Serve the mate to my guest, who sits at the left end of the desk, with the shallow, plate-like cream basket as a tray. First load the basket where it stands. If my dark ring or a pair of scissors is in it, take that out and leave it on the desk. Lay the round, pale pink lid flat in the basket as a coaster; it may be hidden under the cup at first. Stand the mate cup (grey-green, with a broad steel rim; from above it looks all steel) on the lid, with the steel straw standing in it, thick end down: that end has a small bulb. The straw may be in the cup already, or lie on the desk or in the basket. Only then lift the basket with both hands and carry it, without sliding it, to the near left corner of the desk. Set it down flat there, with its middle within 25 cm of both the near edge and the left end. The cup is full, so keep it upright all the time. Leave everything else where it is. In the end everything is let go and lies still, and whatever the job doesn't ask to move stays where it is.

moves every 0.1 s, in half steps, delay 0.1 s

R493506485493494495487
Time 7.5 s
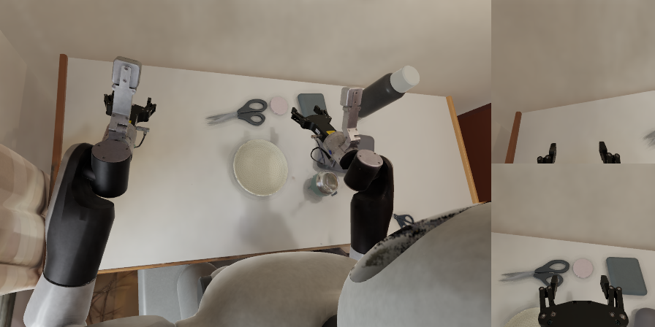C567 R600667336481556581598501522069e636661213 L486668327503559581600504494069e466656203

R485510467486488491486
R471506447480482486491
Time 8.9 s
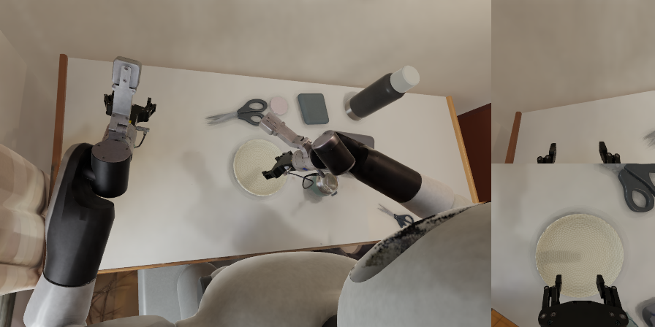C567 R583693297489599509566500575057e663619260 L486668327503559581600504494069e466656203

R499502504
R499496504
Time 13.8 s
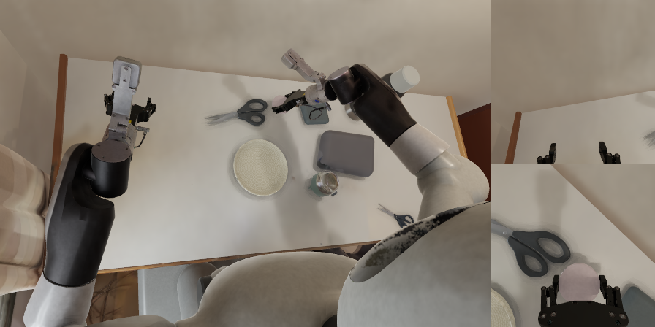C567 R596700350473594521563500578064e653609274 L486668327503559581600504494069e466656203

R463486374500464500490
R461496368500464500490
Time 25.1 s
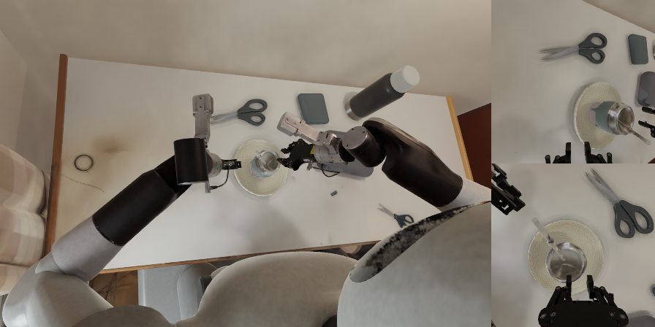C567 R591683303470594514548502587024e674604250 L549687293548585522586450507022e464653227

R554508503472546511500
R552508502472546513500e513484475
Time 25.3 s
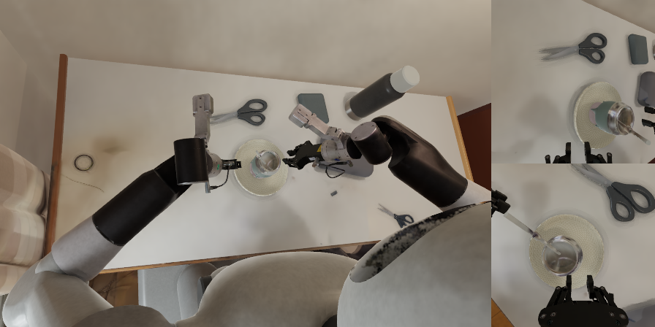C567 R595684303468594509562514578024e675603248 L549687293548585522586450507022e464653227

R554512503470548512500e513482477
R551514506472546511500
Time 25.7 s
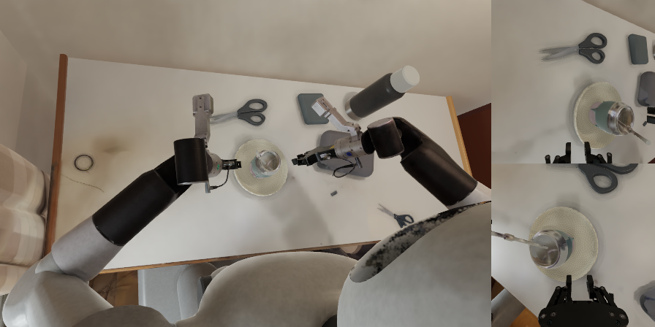C567 R604686302460592500580535548024e677602244 L549687293548585522586450507022e464653227

R536538500472546511500
R530540498472540511500
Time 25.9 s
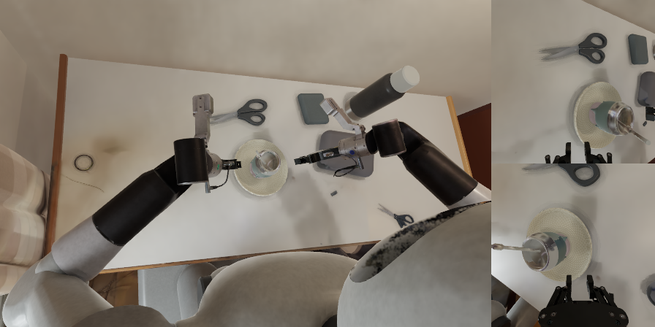C567 R606689303457590499584541535024e677602243 L549687293548585522586450507022e464653227

R525540501476538508500
R506542500485524505500
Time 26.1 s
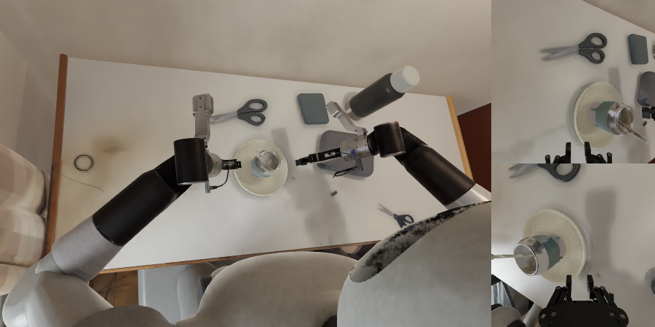C567 R608693302453588496586547518024e677603243 L549687293548585522586450507022e464653227

R492542499492514504500
R490524498495506502500
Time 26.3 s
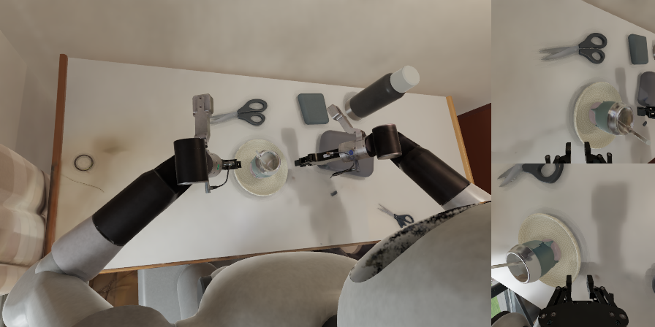C567 R608698302450587496586550508024e676604244 L549687293548585522586450507022e464653227

R499510497
hold
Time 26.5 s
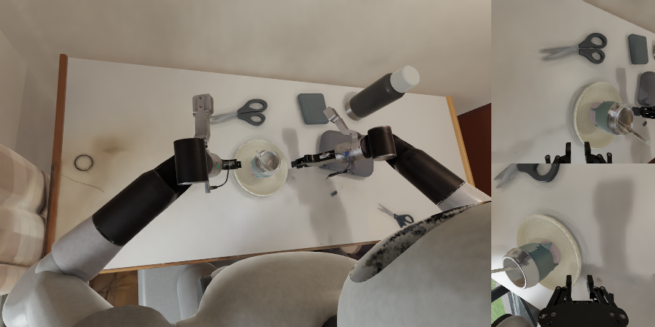C567 R608699302450587495586550507024e676605245 L549687293548585522586450507022e464653227

hold
hold
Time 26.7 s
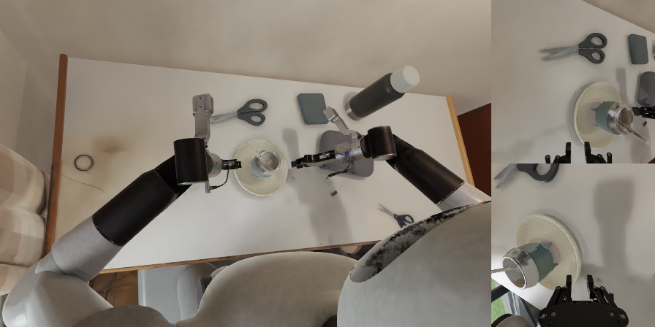C567 R608699302450587495586550507024e676605245 L549687293548585522586450507022e464653227

R496510500 L513524505
R489520500 L526550512
R484524496 L539568510e517502517
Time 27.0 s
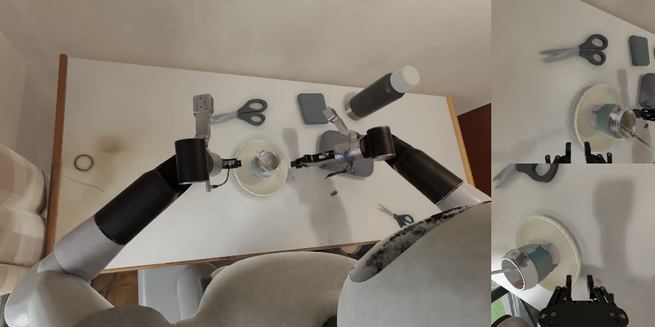C567 R607701302450587496586550507024e676606246 L551692295548585522586450507022e466654227

R484524496 L543574511e520502522
R486524497 L530558511
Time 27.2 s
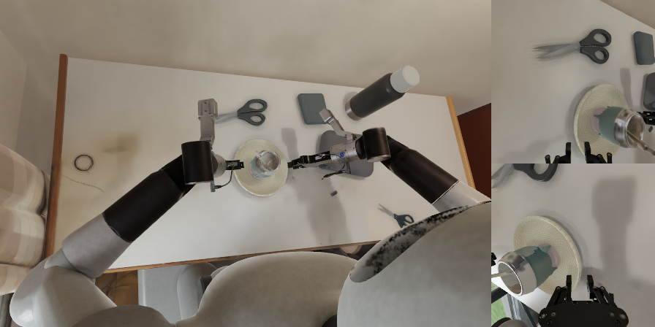C567 R606703302450587496586550507024e675607246 L555697296548585522586450507022e467654228

R485524499 L526538505
R485526499 L519526507
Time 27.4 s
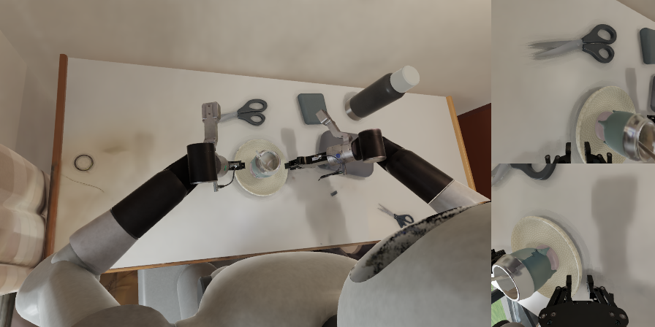C567 R604705302450587496586550507024e674608247 L557703297548585522586450507022e469655230

R485526499 L515522506
R492516497 L513520505
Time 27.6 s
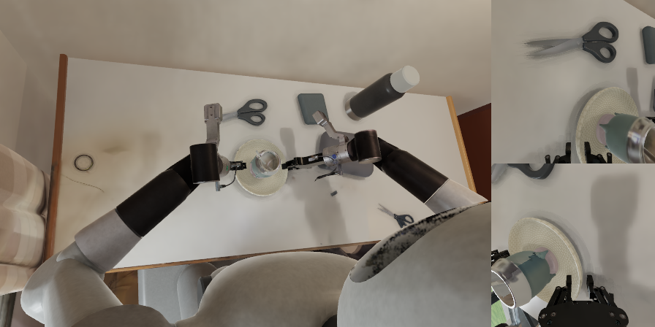C567 R603708302450587496586550507024e674609248 L559705298548585522586450507022e471655230

R496504499 L515520506
R499500502502500501475 L509512503498500499479
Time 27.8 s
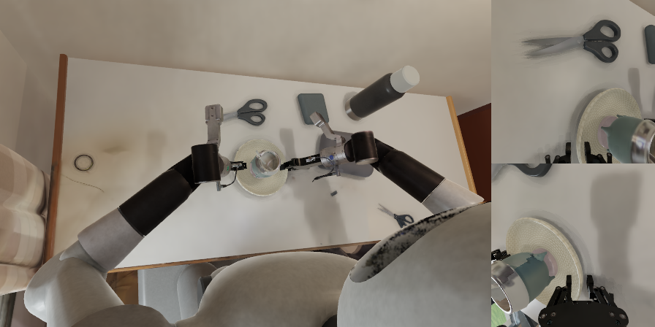C567 R602709301450587495586550507024e673610249 L560708298548585522586450507022e472655230

R499500502502500501475 L504502500498500499479
R500500500500500500486 L500500500500500500489
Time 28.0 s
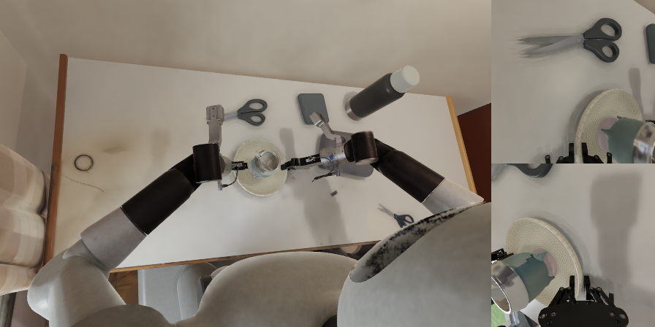C567 R602709301450587496586550507012e673610249 L561709298548585521586450507011e473656231

R502500501500500500491 L499500502502500501491
R502500501500500500491 L499500502502500501491
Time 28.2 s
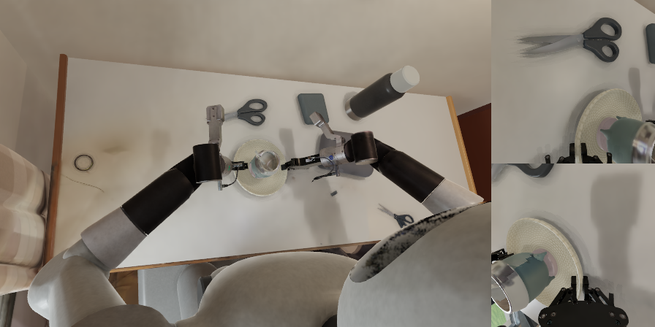C567 R602709301450586496586550507010e673610249 L561709298548585521586450507010e473656231

R502500501500500500491 L500500500499500502491
hold
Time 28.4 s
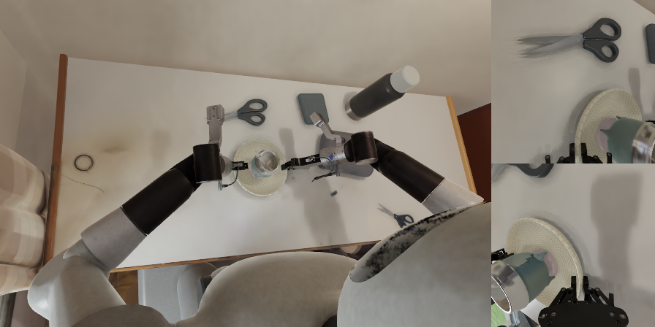C567 R602709301450586496586550507010e673610249 L561709298548585521586450507010e473656231

hold
hold
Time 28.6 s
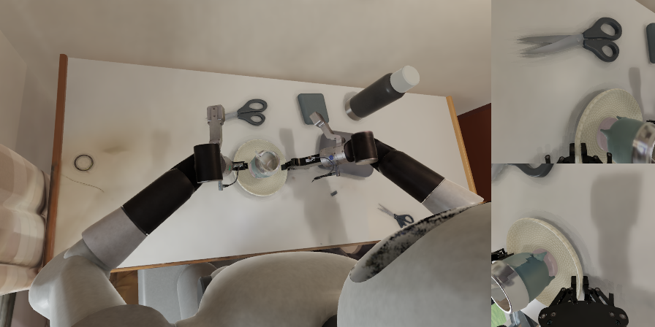C567 R602709301450586496586550507010e673610249 L561709298548585521586450507010e473656231

hold
R502482501 L499482502
R502464501 L499464502
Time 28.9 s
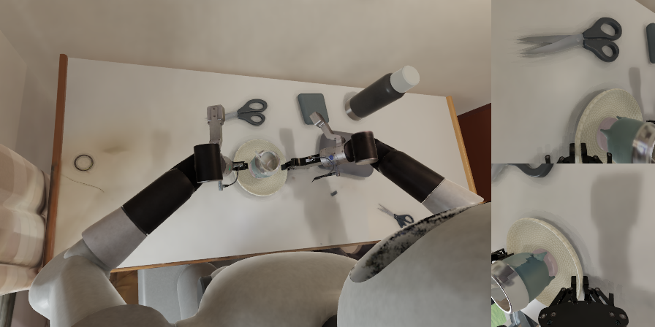C567 R602708301450586495586550507010e673609249 L561708298548586520586450507010e473656231

R497452503 L494452504
R493450502 L490450503
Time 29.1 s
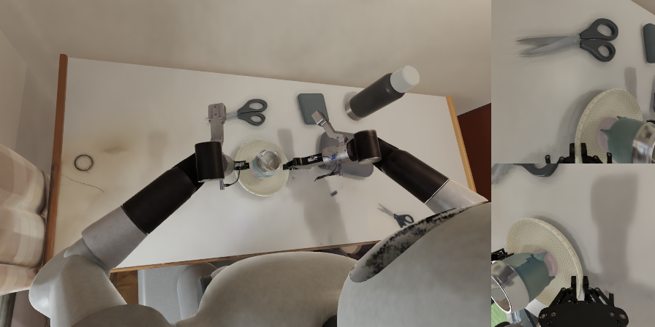C567 R602705301450586495586550507010e674608248 L561704298548586520587450507010e473655232

R474460495 L472460496
R457470490 L454470492
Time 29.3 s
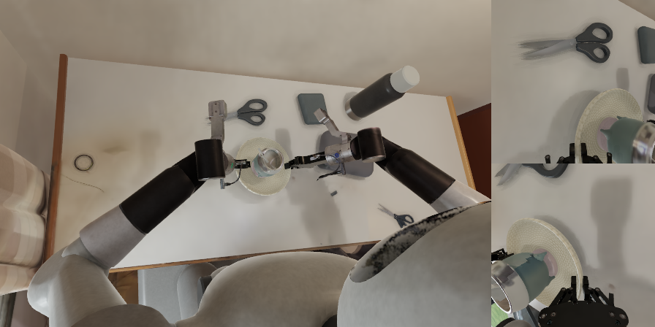C567 R600700301450586495586550507010e675607247 L560700298548586520586450507010e471655232

R434486482 L432486483e427472479
R421496477 L417496478e413462470
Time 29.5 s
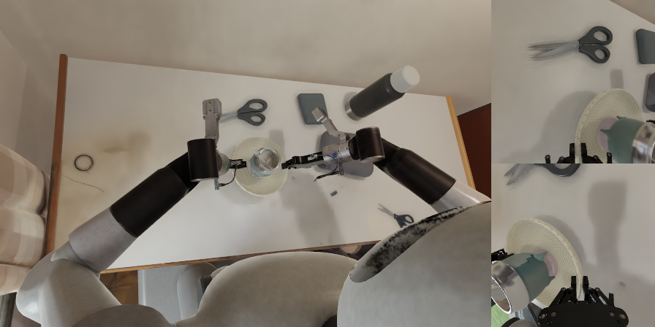C567 R595698299450587496586550507010e674607248 L555698296548585520586450507010e467653230

R410498471 L407500474
R411500469 L408500472
